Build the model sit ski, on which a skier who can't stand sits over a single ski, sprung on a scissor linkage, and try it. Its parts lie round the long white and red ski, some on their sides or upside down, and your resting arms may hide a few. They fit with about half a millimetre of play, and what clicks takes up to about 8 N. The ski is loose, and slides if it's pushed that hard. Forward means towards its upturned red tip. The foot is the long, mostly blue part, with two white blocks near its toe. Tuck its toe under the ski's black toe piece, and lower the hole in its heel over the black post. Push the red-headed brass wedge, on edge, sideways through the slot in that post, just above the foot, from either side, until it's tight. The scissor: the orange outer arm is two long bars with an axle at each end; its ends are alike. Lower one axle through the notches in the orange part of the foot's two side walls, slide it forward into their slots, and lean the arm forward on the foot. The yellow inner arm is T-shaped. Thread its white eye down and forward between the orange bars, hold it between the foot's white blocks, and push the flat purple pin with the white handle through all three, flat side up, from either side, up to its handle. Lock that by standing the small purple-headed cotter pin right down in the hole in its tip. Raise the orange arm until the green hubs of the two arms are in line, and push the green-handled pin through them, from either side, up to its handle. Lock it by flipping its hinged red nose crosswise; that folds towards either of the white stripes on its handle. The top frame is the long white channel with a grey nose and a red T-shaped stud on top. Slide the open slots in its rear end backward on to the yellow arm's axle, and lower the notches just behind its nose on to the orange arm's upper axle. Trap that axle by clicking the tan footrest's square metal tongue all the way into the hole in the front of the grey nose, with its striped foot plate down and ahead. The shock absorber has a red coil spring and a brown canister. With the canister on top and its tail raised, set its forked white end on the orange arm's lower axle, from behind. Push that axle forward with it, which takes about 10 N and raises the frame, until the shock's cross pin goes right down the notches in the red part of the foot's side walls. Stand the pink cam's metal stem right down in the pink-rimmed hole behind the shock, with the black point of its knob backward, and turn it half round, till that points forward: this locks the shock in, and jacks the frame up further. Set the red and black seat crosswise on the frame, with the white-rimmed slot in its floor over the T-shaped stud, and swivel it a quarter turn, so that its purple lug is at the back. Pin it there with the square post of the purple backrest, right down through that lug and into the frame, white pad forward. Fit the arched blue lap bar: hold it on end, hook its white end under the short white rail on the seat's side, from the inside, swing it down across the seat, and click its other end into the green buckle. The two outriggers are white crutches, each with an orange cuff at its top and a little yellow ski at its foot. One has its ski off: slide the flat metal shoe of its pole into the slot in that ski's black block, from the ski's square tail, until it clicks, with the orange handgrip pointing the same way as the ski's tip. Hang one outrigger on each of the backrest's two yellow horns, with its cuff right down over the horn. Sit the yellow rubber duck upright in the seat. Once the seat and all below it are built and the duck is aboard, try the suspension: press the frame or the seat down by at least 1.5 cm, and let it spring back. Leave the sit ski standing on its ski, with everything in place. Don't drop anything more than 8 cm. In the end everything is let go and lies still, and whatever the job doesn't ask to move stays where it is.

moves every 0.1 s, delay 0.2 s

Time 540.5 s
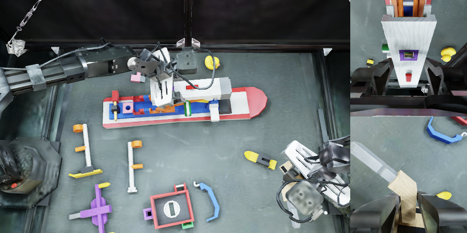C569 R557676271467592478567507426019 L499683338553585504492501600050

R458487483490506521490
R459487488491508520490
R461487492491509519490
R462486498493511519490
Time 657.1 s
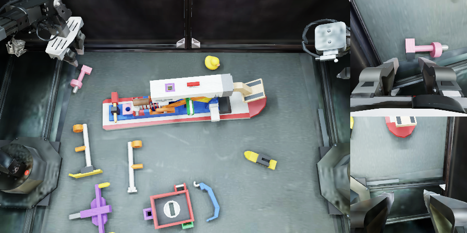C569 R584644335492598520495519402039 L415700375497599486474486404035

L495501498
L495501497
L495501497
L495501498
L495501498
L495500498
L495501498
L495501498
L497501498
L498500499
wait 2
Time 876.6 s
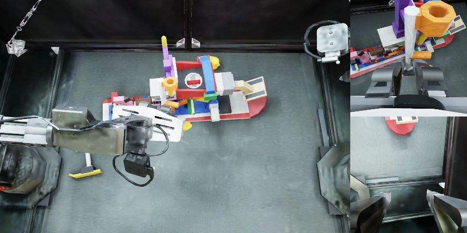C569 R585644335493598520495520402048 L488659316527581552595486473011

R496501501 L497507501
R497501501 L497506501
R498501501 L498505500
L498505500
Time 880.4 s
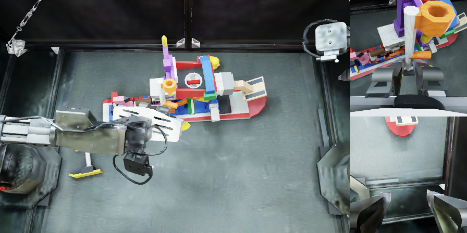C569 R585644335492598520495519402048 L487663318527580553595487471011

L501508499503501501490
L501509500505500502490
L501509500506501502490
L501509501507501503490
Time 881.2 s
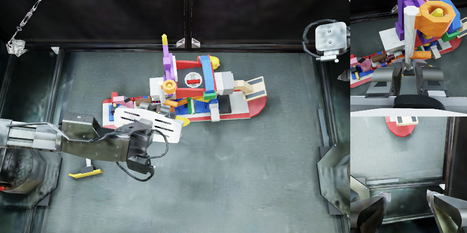C569 R585644335492598520495519402048 L487665321526574562595491471011

L501511500506502503490
L501510501506501503490
L501510500506501503490
L501510500506501503490
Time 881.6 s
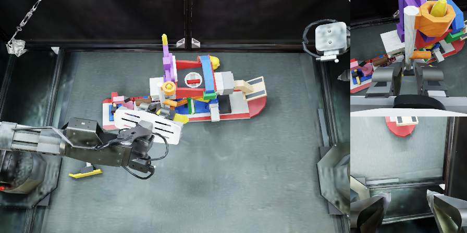C569 R585644335492598520495519402048 L487667322526570567595493471011

L501508499504501502490
L501507497502501502490
L501504496
L501505496
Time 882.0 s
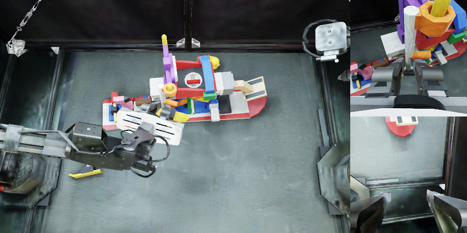C569 R585644335492598520495519402048 L487669323525566570595495470011

L500505496
L500505496
L501504496
L501505496
L500505496
L501505496
L501505496
L501505496
L501505496
L501505495
L501506495
L500505496500501501525
L500504498501501501525
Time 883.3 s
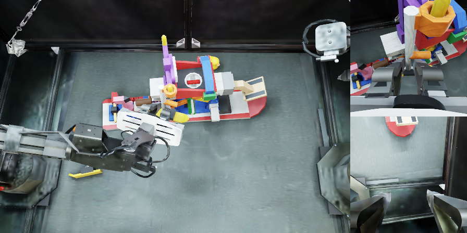C569 R585644335492598520495519402048 L487669322525566570595496470011

L500504498500501501519
L501503497
L501502497
L501502498
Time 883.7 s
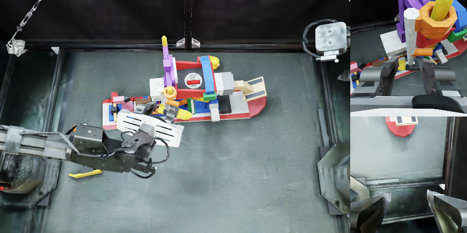C569 R585644335492598520495519402048 L487669323525566571595496470034

L501502498
L500502498
L501502497
L500502498
L501502498
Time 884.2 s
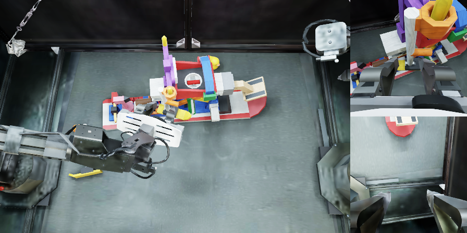C569 R585644335492598520495519402048 L487669322525566570595496470034

L501502498
L501502498
L501502498
L500502497
L501501498
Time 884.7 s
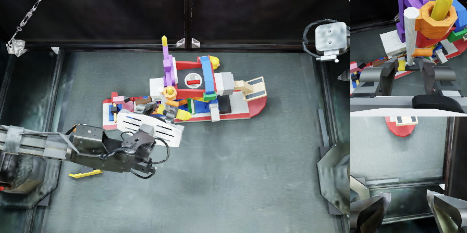C569 R585644335492598520495519402048 L487670322525566570595496470035

L500502498
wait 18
L500499499
L498497487
L496496476
L490492466500499500500
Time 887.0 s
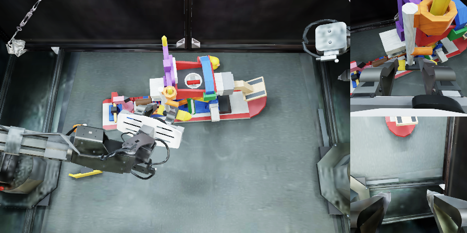C569 R585644335492598520495519402048 L487670321525567570595497469035

L483489465499498500500
L481486470
L473484484498496501500
L465483495497495502500
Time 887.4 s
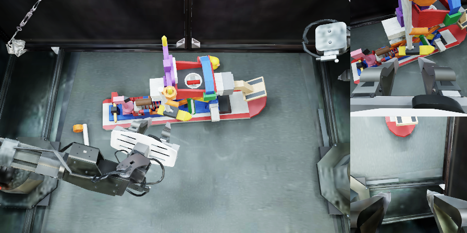C569 R585644335492598520495519402048 L482668309523567570595499469035

L459482501496494503500
L470487502497495502500
L470492505496496504500
L466496510494495506500
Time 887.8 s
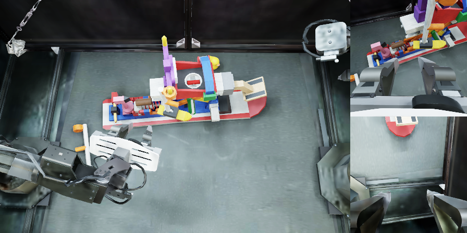C569 R585644335492598520495519402048 L471664308517570569597502475035

L460497514493494507500
L470497514495494504500
L471503515493493506524
L468510517491493508524
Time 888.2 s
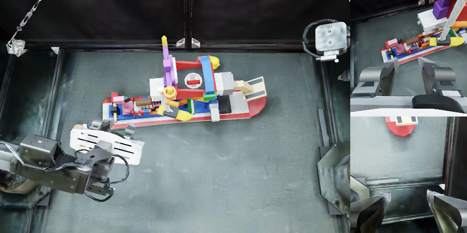C569 R585644335492598520495519402048 L460663311508575565597508478035

L467512519490492508514
L466515518488491508500
L466519517486491508500
L472516514489492507500
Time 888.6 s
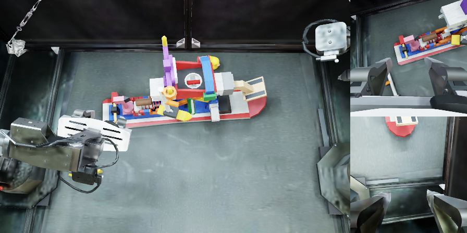C569 R585644335492598520495519402048 L450667316496583556597516483059

L473517512487492506500
L471521510484492505500
L477516509488492504500
L477517508487491502500
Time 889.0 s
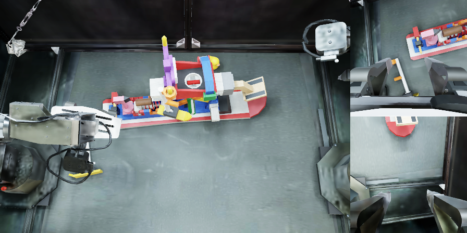C569 R585644335492598520495519402048 L440673320484590542597523488059

L475520506484491502500
L472524507481488500500
L472524506480487498500
L475522503480487495500
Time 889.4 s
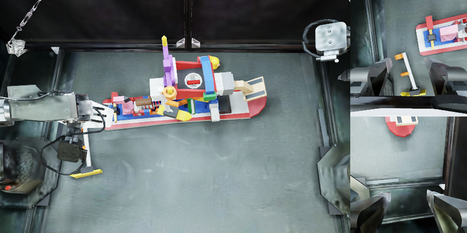C569 R585644335492598520495519402048 L431680323478595523597524493059

L477521503480487494500
L481519502482486491500
L483518501483485490500
L486517502485484488500
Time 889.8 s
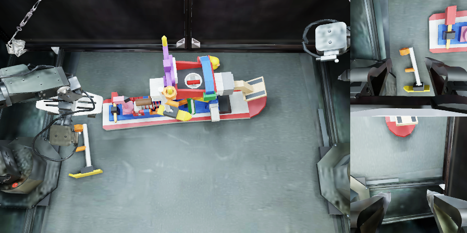C569 R585644335492598520495519402048 L423687324483598498598517501059

L488516502486484487500
L492518501490487489500
L496519499493491492500
L499517497495494495500
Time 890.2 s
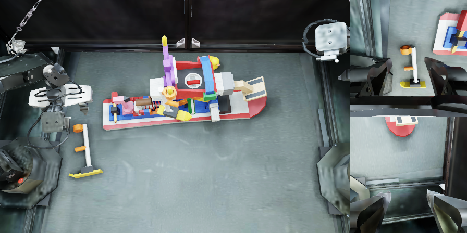C569 R585644335492598520495519402048 L419693325499598481599504515059

L499514497496495497500
L498511498497495498500
L499510497497497498500
L499510497498497499500
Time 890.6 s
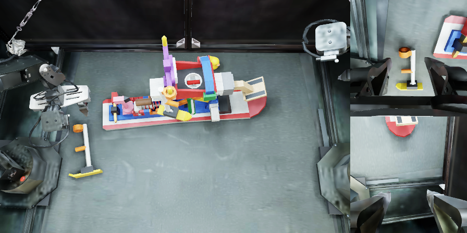C569 R585644335492598520495519402048 L419697324504597478598500519059

L499510497
L499510497
L499508496
L499505497
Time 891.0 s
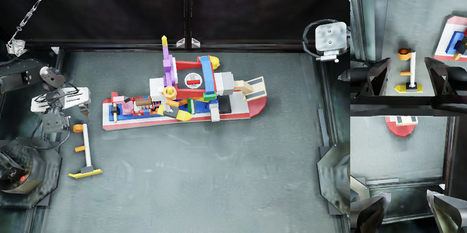C569 R585644335492598520495519402048 L419700324506597478598499520059

L500502498
L500502498
L500502498
L500502498
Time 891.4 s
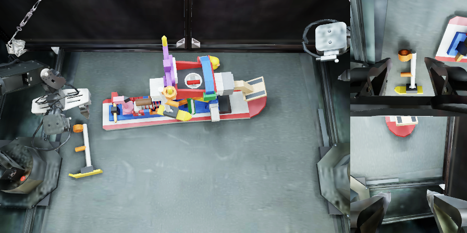C569 R585644335492598520495519402048 L419701324506597478598499521059

L500501498
L500502498
L500502498
L500502498
L500502498
L500502498
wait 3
L500508497
L500515496
L500518495
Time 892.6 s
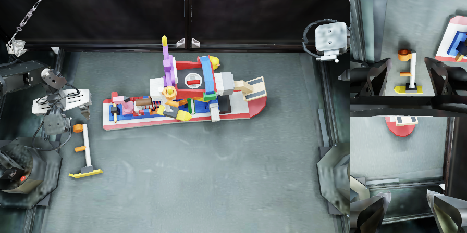C569 R585644335492598520495519402048 L419702323506597477598499521059

L501514495
L501512495
L501510496
L501509496
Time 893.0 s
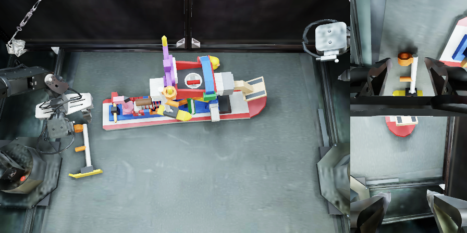C569 R585644335492598520495519402048 L419707322506597477597499523059

L501508496
L501508496
L501508497
L501506497
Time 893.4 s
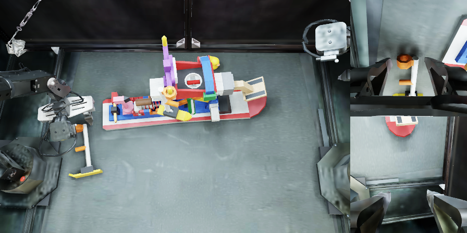C569 R585644335492598520495519402048 L419710321506597477597499523059

L500503498
L500501498
hold
L500501498
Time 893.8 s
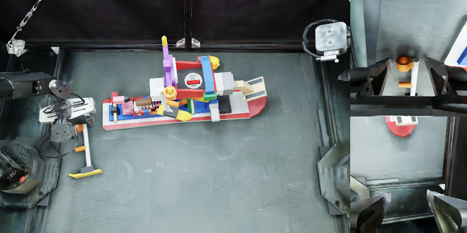C569 R585644335492598520495519402048 L419711321506597477597499523059

hold
L500501498
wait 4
L500500499499501500460
L500500499499501500460
L500500500500500500460
L501499501500500500461
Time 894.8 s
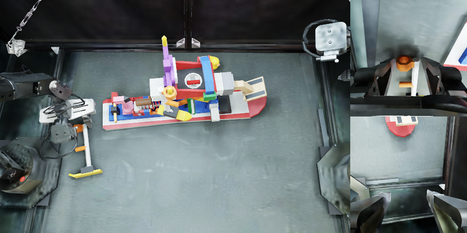C569 R585644335492598520495519402048 L419711321506597476598499521039

L500499501500499500461
L500499501500500500461
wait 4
L501498501
L501497502
L502489502
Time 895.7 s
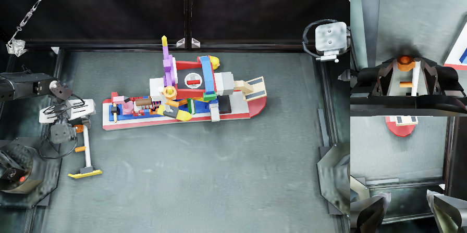C569 R585644335492598520495519402048 L419711320506597475598500521039

L503479504
L505466507502499499490
L507458509503498498490
L514448517508495494490
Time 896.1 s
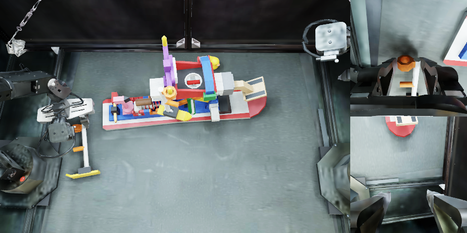C569 R585644335492598520495519402048 L419706320505597475598501521039

L520442524512492491490
L525438529515490488490
L527437531516489486490
L526434528515489484490
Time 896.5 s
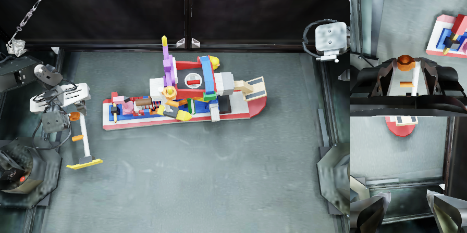C569 R585644335492598520495519402048 L424689326514598485596490528039

L525432525515489483490
L521429521514489483490
L519427517513489482490
L516428512510486482490
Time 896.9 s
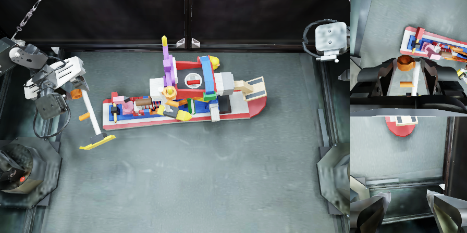C569 R585644335492598520495519402048 L432668334532595504588469536039

L514430508506484482490
L512440504501483483490
L511448502497483484490
L511460501493482486490
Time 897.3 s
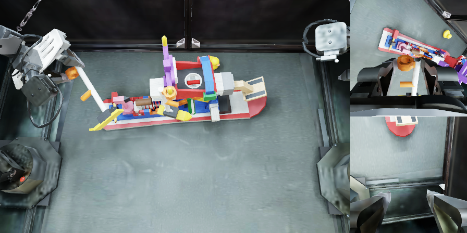C569 R585644335492598520495519402048 L436647337547587517573451548039

L510467501490482488490
L510474501488483489490
L510479502487484490490
L510484503486484492490
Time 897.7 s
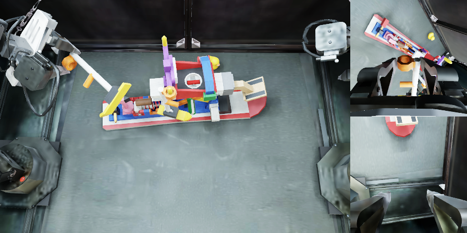C569 R585644335492598520495519402048 L439637336553583517554451568039

L509487504486484493490
L508490504485484494490
L509491504484484494490
L509493505483483495490
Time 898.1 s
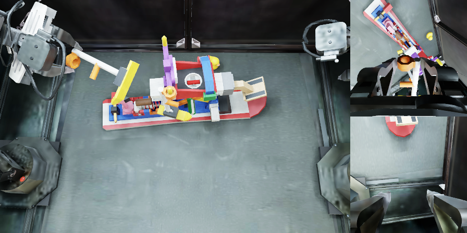C569 R585644335492598520495519402048 L442635335556582511538463585039

L509494505483483495490
L508495505484484496490
L508494505484484496490
L509494504483484497490
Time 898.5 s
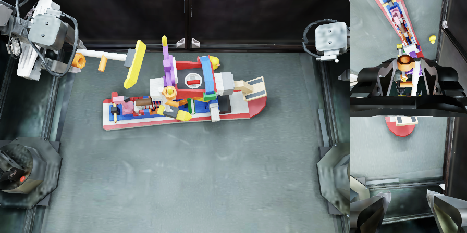C569 R585644335492598520495519402048 L445635335556583504520482596039

L509494505483484497490
L509493505484484497490
L509494505484484498490
L509493505484484498490
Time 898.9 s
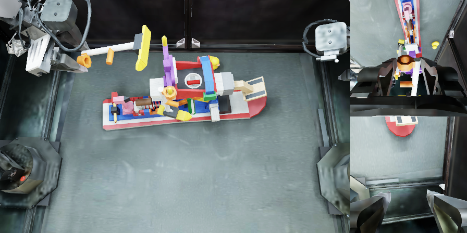C569 R585644335492598520495519402048 L448636334556582495502504600039

L509493505483485498490
L509493506483485499490
L509493506484484499490
L506492505491489499490
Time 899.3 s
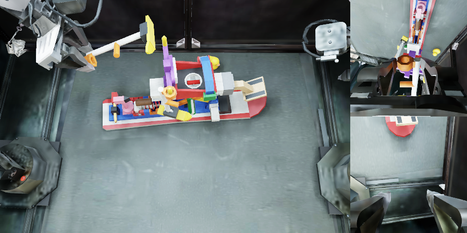C569 R585644335492598520495519402048 L451637334556582487483527595039

L503492505497495498490
L501491505501498497490
L501491505501498497490
L501491506502498498490
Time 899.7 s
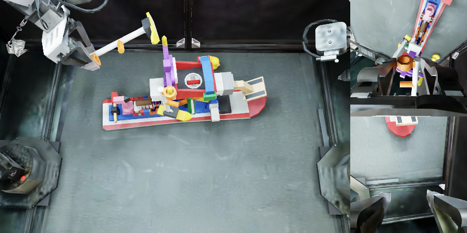C569 R585644335492598520495519402048 L452637334556581483476535590039

L501492506502498498490
L500492505502498498490
L501492505502498498490
L501492505502498498490
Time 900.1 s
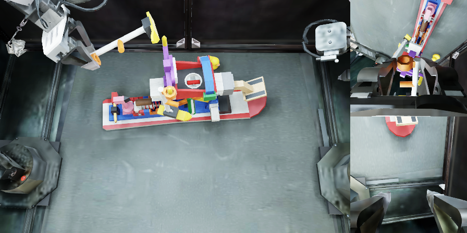C569 R585644335492598520495519402048 L452636334557581483476536590039

L500492505502498498490
L500492505502498498490
L501492505502498498490
L501492505502498498490
L501493505502498498490
L501492505502498498490
L500492505502498498490
L504492505495493499490
L506493506489488500490
L508493505485486500490
L508492506485485500490
L508492506484485501490
L508491507484485501490
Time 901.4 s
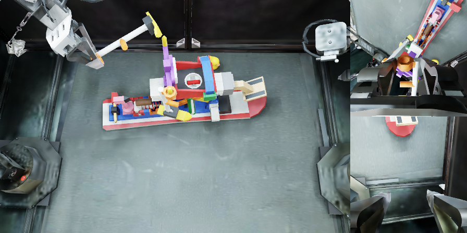C569 R585644335492598520495519402048 L455637334556579477462550578039

L508491506484486501490
L508491507485486501490
L508492507485486502490
L508492507484486502490
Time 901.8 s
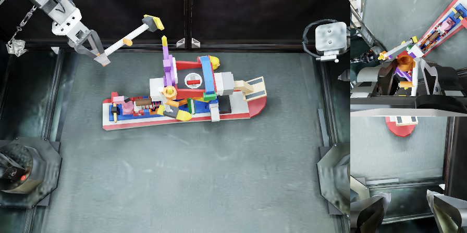C569 R585644335492598520495519402048 L457637335557576469447563557039

L507491507484486503490
L507491507484487503490
L507491508485487503490
L507491508485487503490
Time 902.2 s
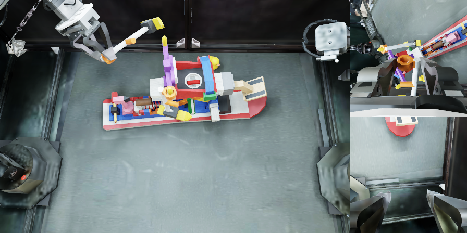C569 R585644335492598520495519402048 L460637336557573461435568533039

L506491508485487504490
L506491508485487504490
L507490509484487505490
L507490509484487505490
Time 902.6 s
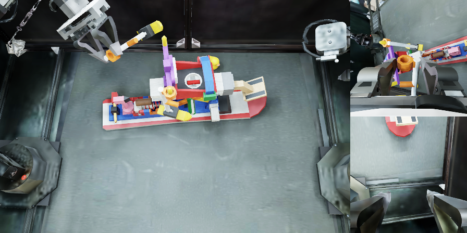C569 R585644335492598520495519402048 L462637337557569454426566507039

L508490510484488505490
L509489512485488505490
L511489513485488505490
L511488514485489505490
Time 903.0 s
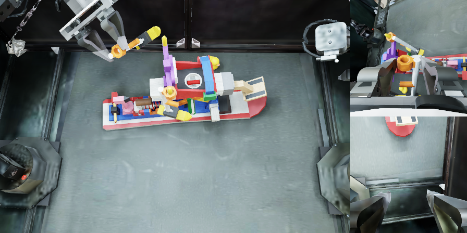C569 R585644335492598520495519402048 L466636339557564448420557482039

L514487517485489506490
L515486519485488506490
L522485522485489507490
L528483526485489507490
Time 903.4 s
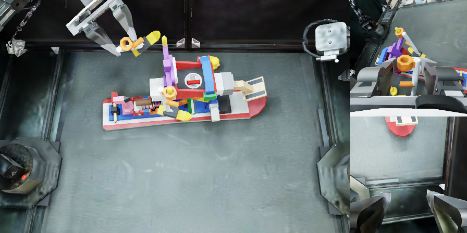C569 R585644335492598520495519402048 L471635344557558442418541460039

L520485517491493503490
L521486512494495502490
L523486512495496502490
L524487511495496502490
